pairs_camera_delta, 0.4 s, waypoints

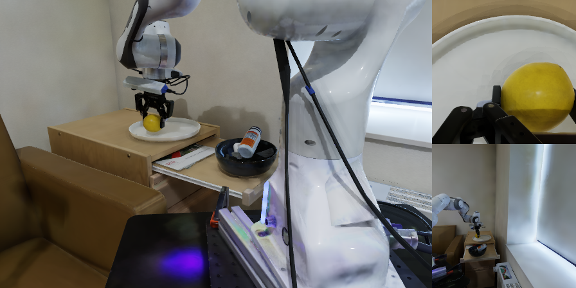R -221 -72 1161, -11 89 44, -92 -26 29, 62. Camera 412, 0 -94 -34

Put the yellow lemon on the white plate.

position x=-10 y=+2 z=+11 rotation rx=+0.8 ry=+1.7 rz=-2.3 grip=-41
